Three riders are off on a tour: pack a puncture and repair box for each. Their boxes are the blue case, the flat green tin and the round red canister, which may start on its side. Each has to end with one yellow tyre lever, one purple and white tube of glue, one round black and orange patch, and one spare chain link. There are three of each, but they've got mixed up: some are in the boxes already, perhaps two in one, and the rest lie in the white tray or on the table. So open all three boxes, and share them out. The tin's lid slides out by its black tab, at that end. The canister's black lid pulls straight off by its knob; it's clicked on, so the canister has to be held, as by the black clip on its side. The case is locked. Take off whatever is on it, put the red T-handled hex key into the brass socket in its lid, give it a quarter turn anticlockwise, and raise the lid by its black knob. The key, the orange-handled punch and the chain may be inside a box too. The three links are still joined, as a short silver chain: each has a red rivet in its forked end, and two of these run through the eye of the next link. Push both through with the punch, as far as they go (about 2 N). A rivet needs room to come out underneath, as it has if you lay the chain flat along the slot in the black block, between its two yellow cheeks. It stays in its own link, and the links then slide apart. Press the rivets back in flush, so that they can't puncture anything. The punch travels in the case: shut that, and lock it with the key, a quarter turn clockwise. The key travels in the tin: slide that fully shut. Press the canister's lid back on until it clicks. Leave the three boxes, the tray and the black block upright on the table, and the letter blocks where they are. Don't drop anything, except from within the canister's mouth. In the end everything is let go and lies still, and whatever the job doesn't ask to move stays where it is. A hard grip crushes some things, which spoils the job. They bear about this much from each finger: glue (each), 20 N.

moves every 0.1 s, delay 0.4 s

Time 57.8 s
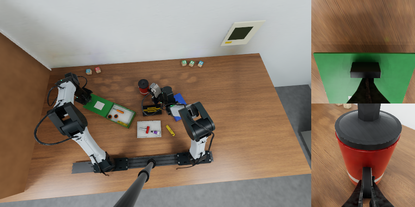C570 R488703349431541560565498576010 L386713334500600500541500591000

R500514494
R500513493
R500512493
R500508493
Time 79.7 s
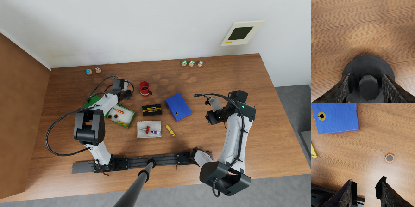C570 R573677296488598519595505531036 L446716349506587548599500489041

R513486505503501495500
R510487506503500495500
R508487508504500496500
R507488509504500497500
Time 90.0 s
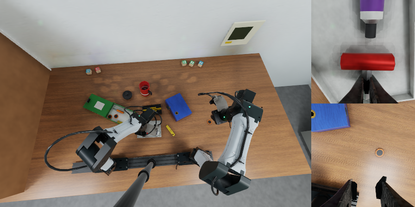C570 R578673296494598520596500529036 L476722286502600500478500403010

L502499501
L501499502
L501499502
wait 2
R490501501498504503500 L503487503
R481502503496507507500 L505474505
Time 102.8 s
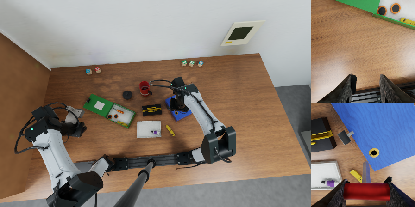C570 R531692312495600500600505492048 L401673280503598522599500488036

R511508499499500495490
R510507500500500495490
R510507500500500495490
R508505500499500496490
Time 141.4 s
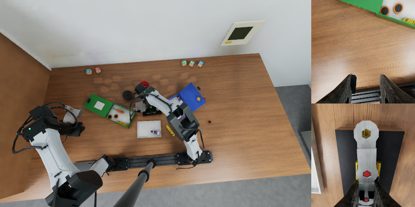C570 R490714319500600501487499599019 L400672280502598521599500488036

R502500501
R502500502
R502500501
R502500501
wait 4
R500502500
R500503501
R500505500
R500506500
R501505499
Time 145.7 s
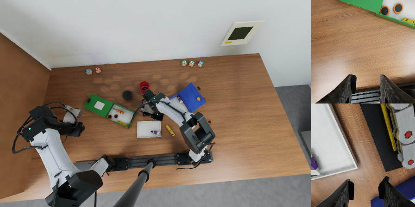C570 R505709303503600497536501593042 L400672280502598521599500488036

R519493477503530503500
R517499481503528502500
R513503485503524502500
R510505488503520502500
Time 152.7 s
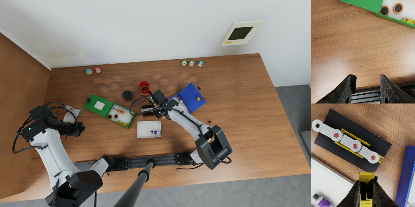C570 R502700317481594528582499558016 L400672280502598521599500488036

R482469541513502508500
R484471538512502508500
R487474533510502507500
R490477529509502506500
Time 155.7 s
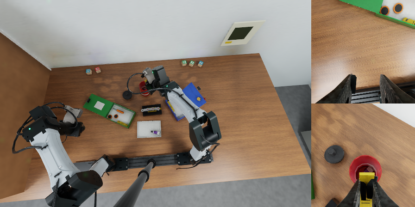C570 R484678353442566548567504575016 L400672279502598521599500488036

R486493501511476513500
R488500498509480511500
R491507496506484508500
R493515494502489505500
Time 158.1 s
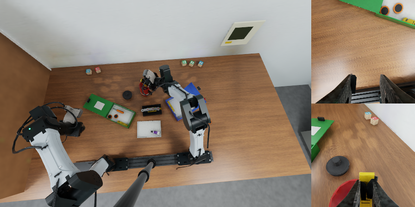C570 R477690360413540529530495595016 L400672279502598521599500488036

R500515489495499499500
R499512491496499499500
R499507494
R499504496
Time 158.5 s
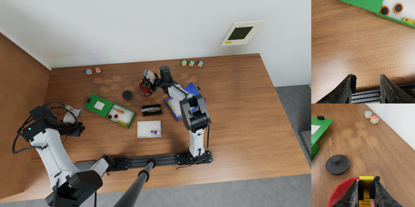C570 R477691360413540529530496595027 L400672279502598521599500488036

R499503497
R500502498
hold
hold
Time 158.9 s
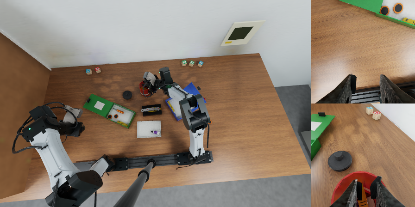C570 R477694358413541528530498595025 L400672279502598521599500488036

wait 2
R499497502 L509508508498499500500
R498494504 L519517516497497499500
R497488505 L525525521495494499500
R496481508 L526530519492491498500
R496474510504500501500 L525531519491489499500
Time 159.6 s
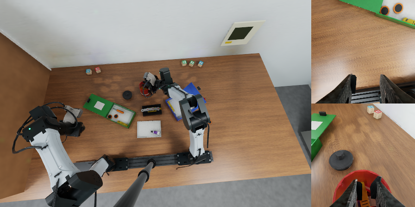C570 R477694358413542527529500596025 L400672280502598522599501487036

R496474510505500501500 L516523511493490500500
R496469508505500502500 L516523511493489501505
R497463508506500502500 L517524514493490502505
R497456508506500502500 L523529518492490501500
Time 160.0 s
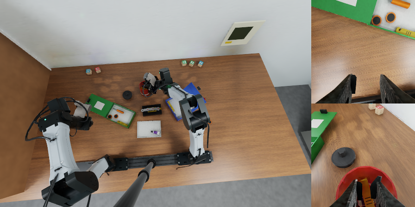C570 R477695357414545525529503596025 L409680289504598518599499488036

R497455508508500502500 L515523510493491501500
R508454502506502500500 L515523510494490502500
R520454494503504498500 L518524514494491503500
R529452490502505497500 L524529518493491502500
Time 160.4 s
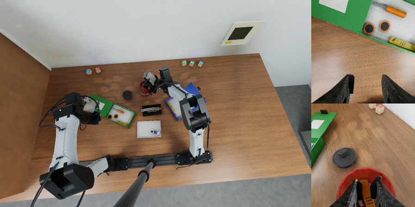C570 R478694357415546524529506595025 L415685295503599515600498493040

R526460496505505498500 L515522512494492502500
R530470495503506496500 L512522513496492503500
R534480487499507493500 L512524516497492503500
R540481483497509491500 L516530519496493503500
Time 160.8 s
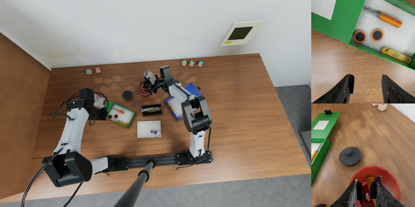C570 R480688353416550521530511595025 L424694301503600508600497499040

R530476493503507494500 L510521513497494503500
R531475494504507494500 L504516509499496503500
R534480488500507492500 L499514508502497503500
R541482483498509491500 L498520505501498503500
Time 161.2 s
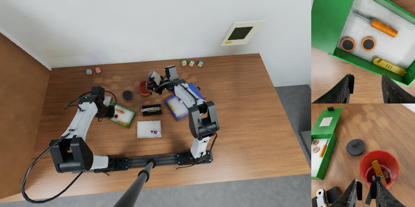C570 R490687347421558520536518591025 L429703305502600502600497505040

R531480493503507493500 L498518498498499503500
R531480492503507493500 L499514493496499502500
R535483487501508491500 L499508495497500502500
R542484483499509490500 L499507496498500502500
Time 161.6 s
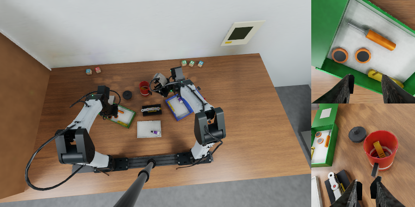C570 R500684342426565520543523587025 L430707309502600505600498508040

R532482492503507492500 L499507496498500502500
R532484491503507492500 L499507495498500502500
R535487485500508491500 L499505496
R542486481499510489500 L499503498
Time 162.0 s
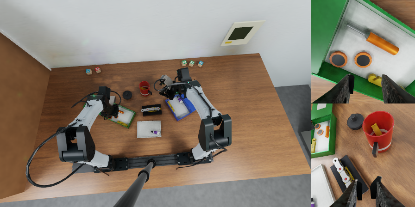C570 R508683337431570520550525583025 L430709309502600503600498508040

R532485490503507491500
R532486490503507491500
R536488485500508490500
R542488480499510489500
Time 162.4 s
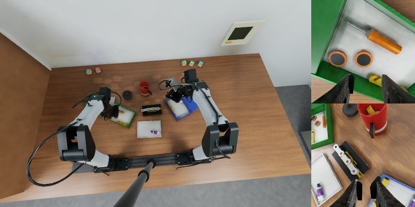C570 R519681330439577519559527576024 L430711308501600502600499508040

R532487489503507490500
R532488488502507490500
R536490483500508489500
R543489479499510488500
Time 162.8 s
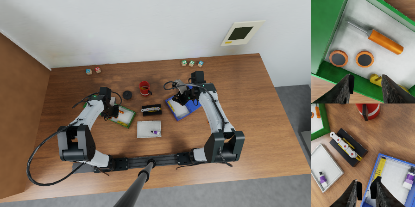C570 R529680325447582519567527570024 L430711307500600502600500508040

R533489487502507490500
R533490486502507489500
R536491482500508489500
R543490477499510487500
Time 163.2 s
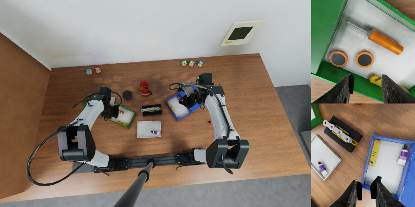C570 R538679319455587519574525562024 L430711308500600502600500508040

R533490485502507489500
R533491484502507488500
R536492480500508488500
R543491475499511487500
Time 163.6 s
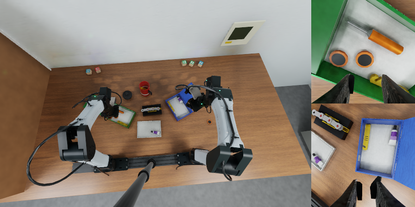C570 R548677314463591519581522554024 L430711308500600502600500508040

R534492483501507489500
R532492483501507488500
R532493481500507488500
R533492479499508488500
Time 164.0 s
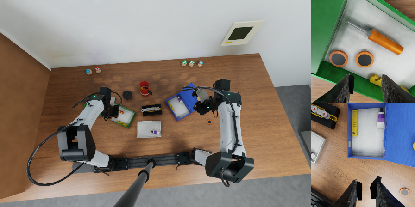C570 R558676308472594520588516545024 L430711308500600502600500508040

R530492482500506489500
R525493485500505490500
R522493487501504491500
R519493488501503492500
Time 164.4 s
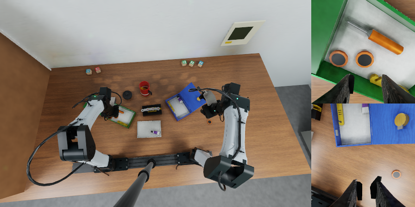C570 R567675303481596520592511537024 L430711307500600502600500508040

R516493489501502492500
R514493490501502492500
R514493490501502493500
R514493490501503493500
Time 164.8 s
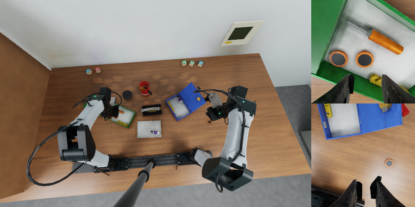C570 R573675300486597520594507532024 L430711307500600502600500508040

R514493490501503493500
R511493492501502494500
R508494494501501494500
R506494495501500495500
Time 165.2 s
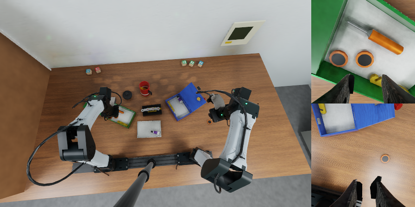C570 R576675299489598519595505530024 L430711307500600502600500508040

R506494495501500495500
R506494496501500495500
R506494496501501495500
R505495496501501496500
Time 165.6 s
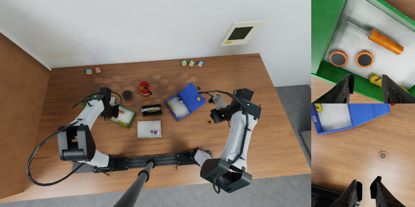C570 R577674298491598519596504529024 L430711307500600502600500508040

R503496498
R502498499
hold
hold
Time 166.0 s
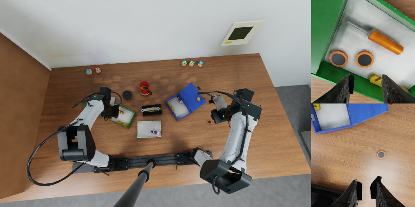C570 R578673297494598520596500529024 L430711307500600502600500508040

hold
hold
L499506499
L498512499
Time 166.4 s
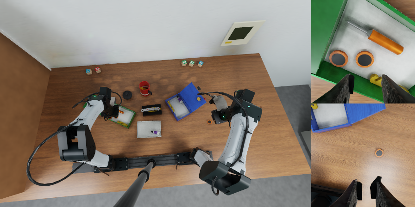C570 R578673297495598520596499529024 L430711307500600502600500508040

L497516498
L497517498
L498511498
L498509498
L498508500
L498509500
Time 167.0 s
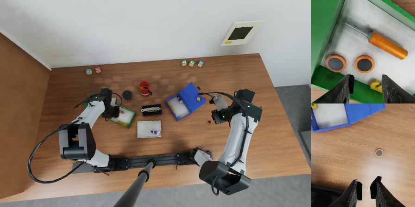C570 R578673297495598520596499529024 L430716308500600502600500508040

L498507499
L498507500
L498507502
L498507501
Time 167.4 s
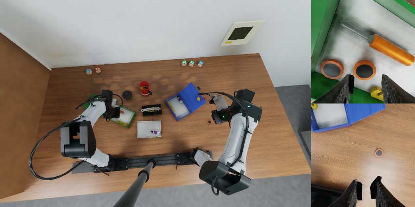C570 R578673297495598520596499529024 L430719307500600502600500508040

L498505500
L498502500
L498501500
L498501500
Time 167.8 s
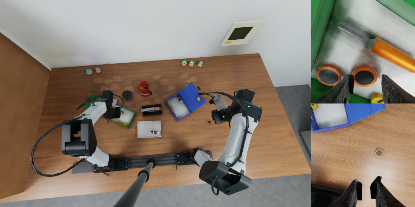C570 R578673297495598520596499529024 L430721308500600502600500508040

L498501500500500500495
L498501500500500500495
L498500500500500500493
L498501499500500500493
L498501499499500500493
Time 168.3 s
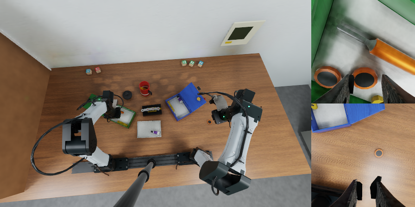C570 R578673297495598520596499529024 L430722308500600502600500508039

L499501499499500500493
L499501499499500500493
L499501499499500500495
L500500499499500500495
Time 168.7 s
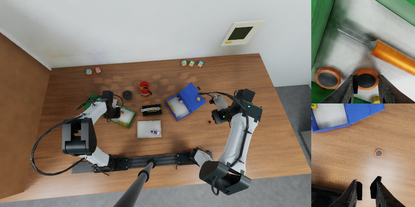C570 R578673297495598520596499529024 L430722308500600502600500508031

L500500499499500500506
hold
hold
hold
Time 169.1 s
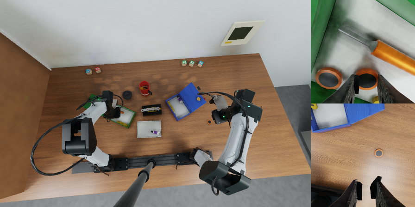C570 R578673297495598520596499529024 L430722308500600502600500508029

L500487501
L500473502
L512457516503503499500
L525444535510506498500
L535447543515508497500
L540455541516509496500
L540463535515509496500
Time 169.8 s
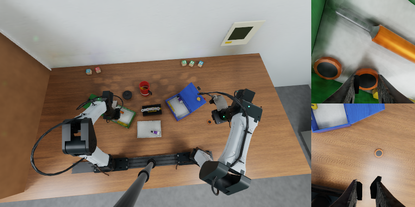C570 R578673297495598520596499529024 L430719305501600494600500508029

L529470525511505496500
L530471525511505496500
L532471528511506496500
L539469532512508496500
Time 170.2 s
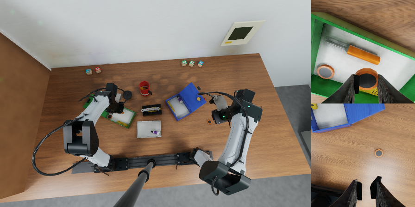C570 R578673297495598520596499529024 L439709315502600504600499496029

L532475526510506496500
L532477524509506497500
L534476526510507497500
L541472531512509497500
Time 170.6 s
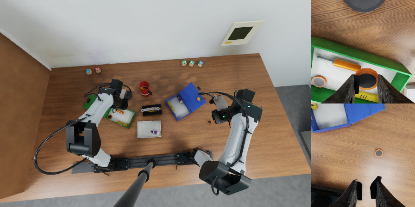C570 R578673297495598520596499529024 L448703322504599513599498488029

L530476524510507498500
L529477524509507498500
L529477524509507498500
L531476524509507498500
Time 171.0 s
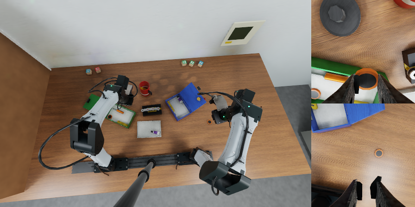C570 R578673297495598520596499529024 L457700328507598519598497480029

L528477520509507499500
L523478517508505499500
L519480515507505500500
L517481514507504500500
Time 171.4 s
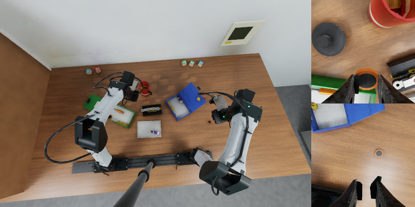C570 R578673297495598520596499529024 L465697335510596524596497473029

L514482512506503500500
L513483511506503500500
L513483511506503500500
L513483511506503500500
